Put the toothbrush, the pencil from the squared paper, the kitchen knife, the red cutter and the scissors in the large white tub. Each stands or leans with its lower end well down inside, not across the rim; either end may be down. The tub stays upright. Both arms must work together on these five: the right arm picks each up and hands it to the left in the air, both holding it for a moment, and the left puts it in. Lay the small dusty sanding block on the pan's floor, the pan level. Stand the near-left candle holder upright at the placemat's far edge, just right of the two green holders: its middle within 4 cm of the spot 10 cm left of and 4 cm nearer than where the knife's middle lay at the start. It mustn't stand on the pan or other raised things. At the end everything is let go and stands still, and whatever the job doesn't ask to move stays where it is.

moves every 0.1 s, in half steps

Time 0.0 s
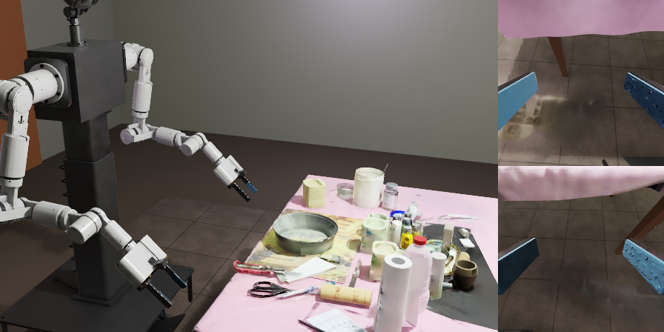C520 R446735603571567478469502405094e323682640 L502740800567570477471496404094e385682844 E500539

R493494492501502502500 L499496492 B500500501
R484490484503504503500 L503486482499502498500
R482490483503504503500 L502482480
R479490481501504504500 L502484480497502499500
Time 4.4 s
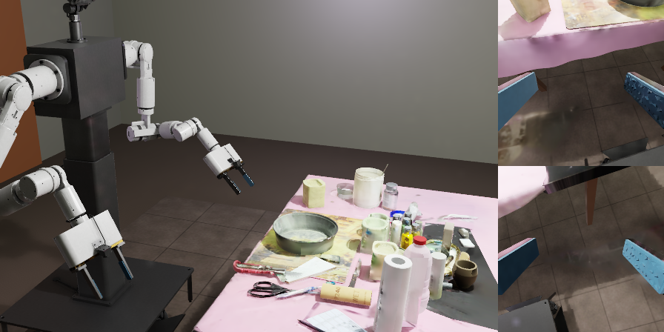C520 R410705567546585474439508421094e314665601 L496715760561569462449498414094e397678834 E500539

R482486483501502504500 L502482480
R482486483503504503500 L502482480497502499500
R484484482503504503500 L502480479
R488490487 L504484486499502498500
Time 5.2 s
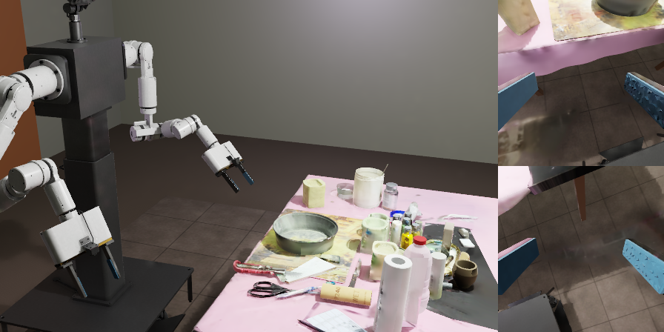C520 R403700560540588474435508425094e313661595 L495710753560569459445498417094e402677832 E500539

R484486482503504503500 L502480479499502498500
R482486483e495486477 L502480479499504498500
R482484483503504501500e493484477 L502482480e522500497
R488490487 L504484486e521500500
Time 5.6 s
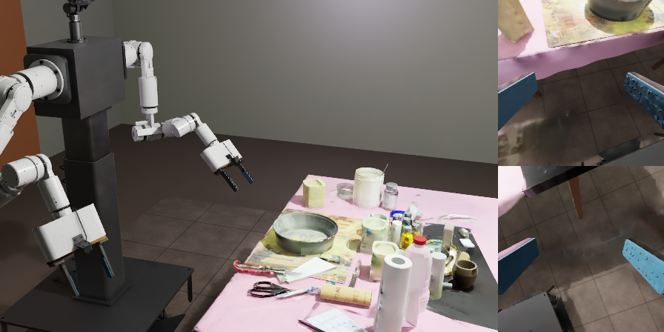C520 R400697557538589475432508427094e312658592 L494708749559568458443498418094e404676830 E500539

R489490487501504504500 L504484486497502499500
R484488484501504504500 L502484480497504499500
R484484482503504503500 L502482480
R482486483503504503500 L502480480498502501500
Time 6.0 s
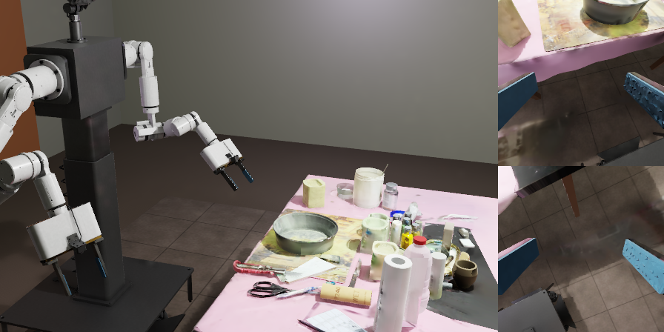C520 R396694553535590475430508429094e313655589 L494706746559568456441498419094e406676829 E500539

R484486482503504501500 L502482479498504501500
R484486484503504503500 L502482479
R482484483503504503500 L502482479499502498500e522498495
R488488487 L503484484e524498503
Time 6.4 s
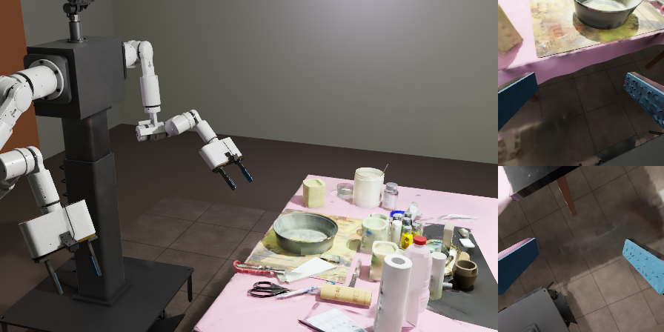C520 R393691550532591476427508432094e313653587 L493703741557568455439498421094e409675827 E500539

R490490488501502502500 L504484486497502499500
R484488484501504504500e496482480 L502482480497504499500
R484484482503504503500e493482479 L502482479
R484484482503504503500 L502482479497502499500
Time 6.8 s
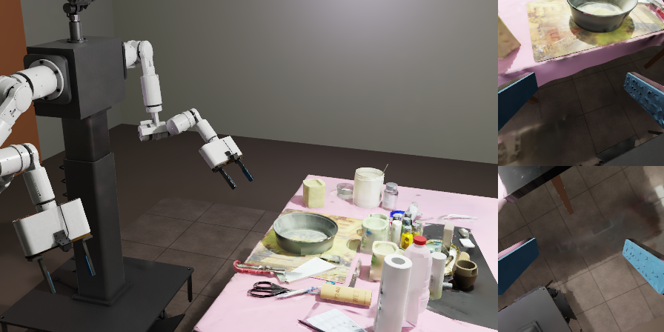C520 R390689547529593476425507434094e312650584 L493701738557568454438499422094e412674826 E500539

R482486483 L502480479497504499500e523496493
R482486483503504501500 L502480480e526494496
R483486485503504503500 L502480480500502500500
R490490488 L502486485
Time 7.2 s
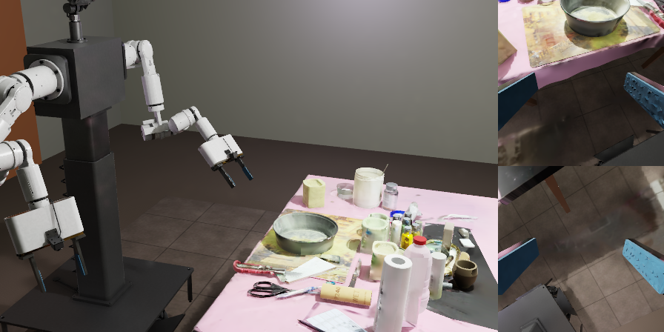C520 R386686543527594477423507436094e312647582 L493698735556568453436499423094e415672825 E500539

R489490487503502501500 L502486485497502499500
R484486484503504503500 L502482480
R484484484503504503500 L502480479497504499500e523494495
R484484484503504503500 L502480479e528492495
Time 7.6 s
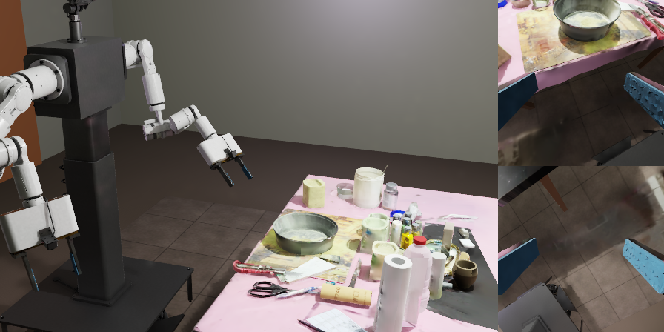C520 R383684540524595478421506439094e313645580 L492696731555568451434499425094e417671823 E500539

R482484483501504504500 L502482480500502500500
R484486482501504502500 L502480479498504501500
R484486482503504501500 L501480477
R488490489 L502486485
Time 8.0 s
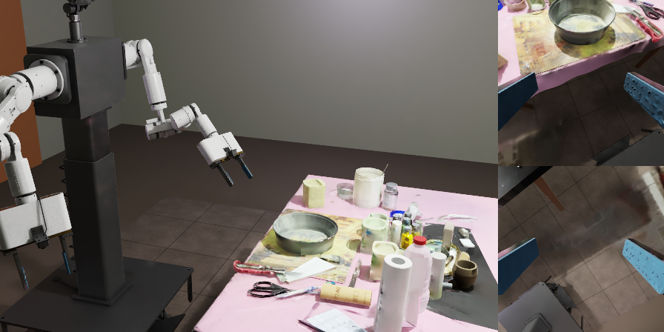C520 R380681537522595479419506441094e313642578 L492694727553568450432499426094e420669821 E500539

R488490489503502501500 L502484485499502498500e518494497
R484486484503504503500 L500482481e523492495
R484484482503504503500 L502480479497504499500
R484484482503504503500 L502480479
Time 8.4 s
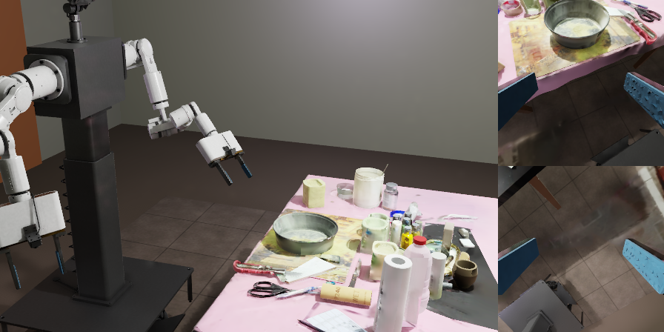C520 R377678533519596480417505444094e313639576 L491692724553568449431499428094e423667820 E500539

R484484484501504504500 L502480479497502499500
R484484484501504502500 L499480477497504499500
R482486483503504501500 L499480477
R488490487 L502484485
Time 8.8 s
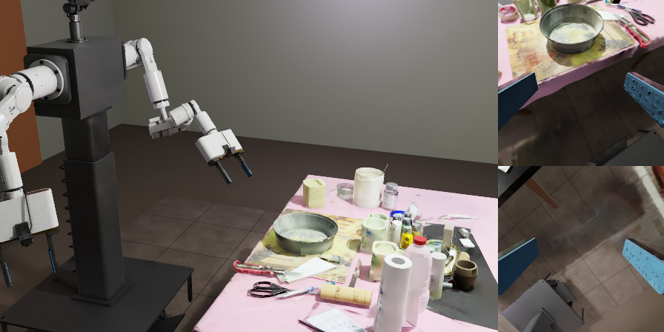C520 R373675530517597481416505446094e314635574 L491689720552567447429500429094e424666817 E500539

R490490488503502501500 L502486485498502501500
R485486486503504503500 L500484481500504500500
R484484482503504503500 L502480479
R484486482503504503500 L501478477497502499500
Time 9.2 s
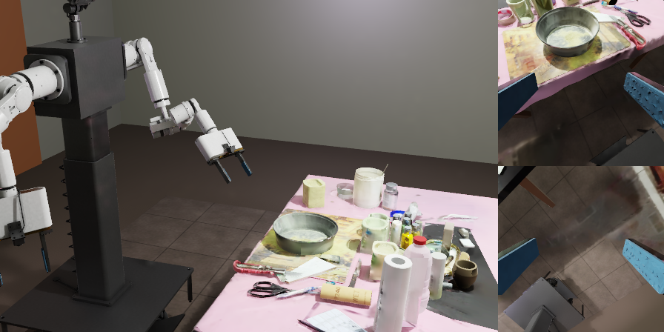C520 R370673527514598483414504449094e314632572 L491687717551568447428500431094e426664815 E500539

R484486482 L501480477497504499500e518490492
R484484484501504502500 L500482479e521488493
R485486486503504503500 L500480479497504499500
R488490487 L502484485
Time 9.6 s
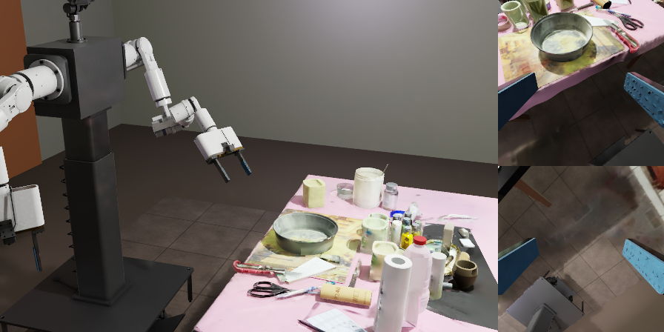C520 R367670524512598484413503451094e314628570 L490685713550567445426500433094e428661813 E500539

R490490488501502502500 L502484485
R490488488501504502500 L502484485
R488490489 L502484485498502501500
R491492490503502501500 L500486487
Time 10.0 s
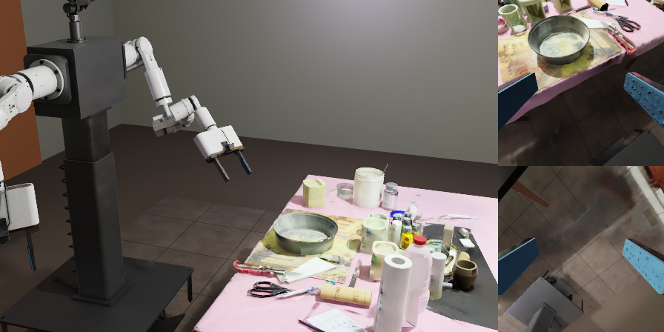C520 R365668521510598485412502453094e315626570 L490683710549567445425500434094e429660811 E500539

R491492492 L500486487
R493492492501502502500 L502488487497502499500
R494494494 L503488489
R494494494 L501488489
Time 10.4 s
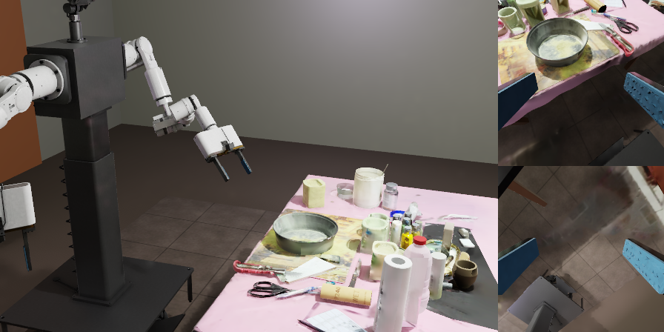C520 R363666520509598485411501455094e315624569 L489682708549567444425500434094e430659810 E500539

R494494494502500499500 L501488489
R496494495 L501488491498502501500e515494500
R496496495503502501500 L502488493e517494501
R496496495 L502490493
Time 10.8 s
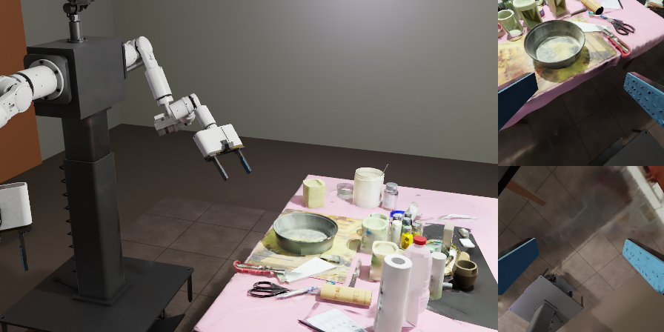C520 R361666518507599486410501456094e315622568 L489681707548567443424500435094e431658809 E500539

R496494495e508502498 L502490493
R497496497e506504500 L502490493
R497498499 L502490493
R497496497 L501490491
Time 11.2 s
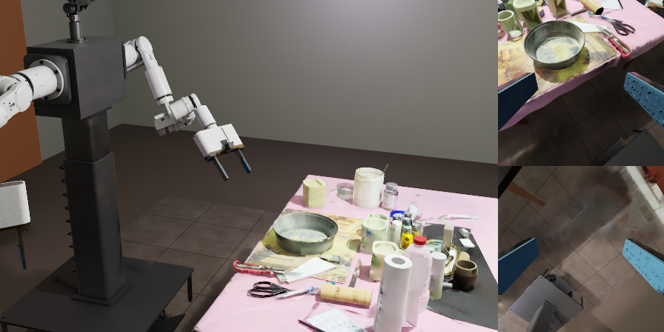C520 R361664518508599486410501456094e316622568 L489680706548567444424500435094e431658809 E500539

R496496495501502502500 L501490491497502499500
R496496495 L502490493
R497496497 L502490493
R497496497 L502490493
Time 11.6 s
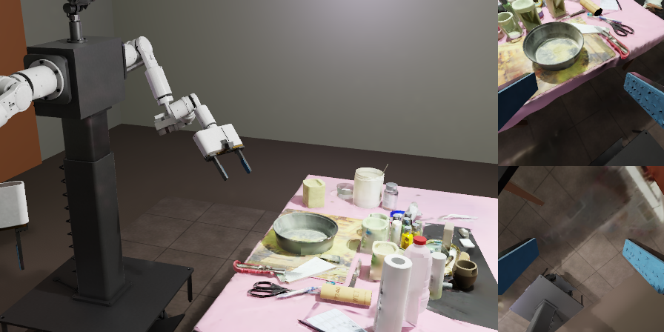C520 R360664517506599487410500457094e316621568 L489680705548567443423500436094e432657808 E500539

R497496497 L502490493
R497498497 L502490493
L501490496
L501492496
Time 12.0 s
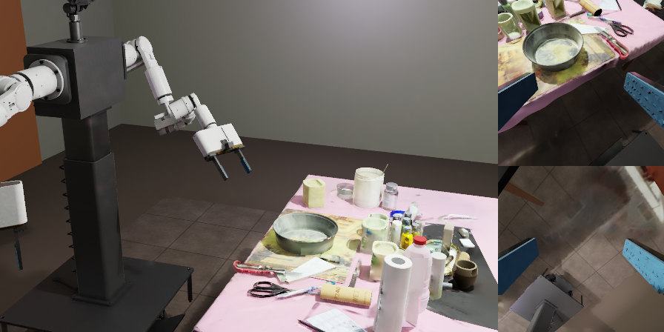C520 R360664516507599487410500457094e316621567 L489680705548567443423500436094e432657808 E500539

L503492495
L503492497
L501492497
L501496497
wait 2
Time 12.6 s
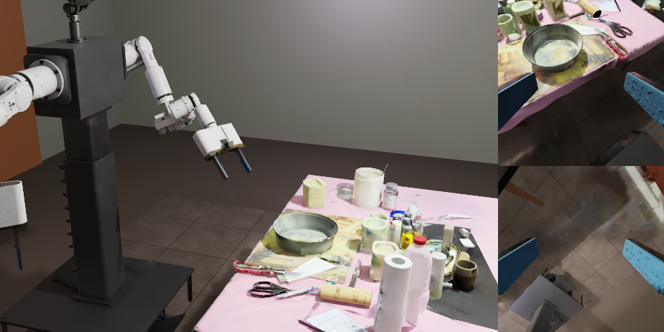C520 R360664516507599487410500457094e317621567 L489679704548566443423500436094e432657808 E500539

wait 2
B505501503
B510503505
B514504507
B517505508
B518505508
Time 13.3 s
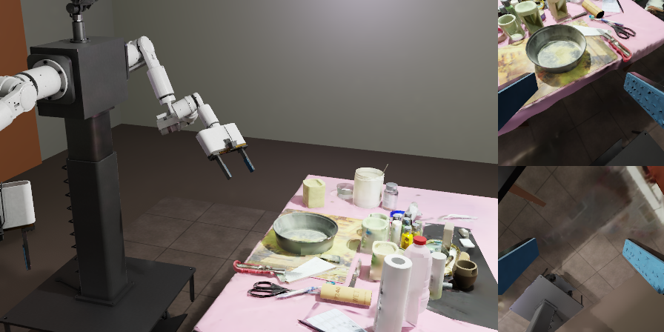C520 R365664516507599487410500456094e321621567 L493679705548566443424500435094e434657808 E500539

B518505509
B519505509
B519505509
B519506509
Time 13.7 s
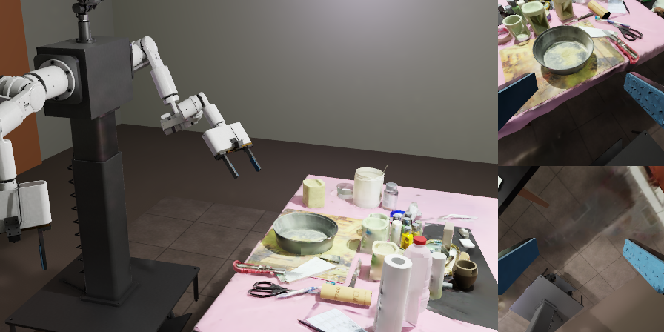C520 R374664516507599487411500454094e329621566 L498679708549566444425500434094e438657809 E500539

B518506509
B518506509
B518505508
B518505508
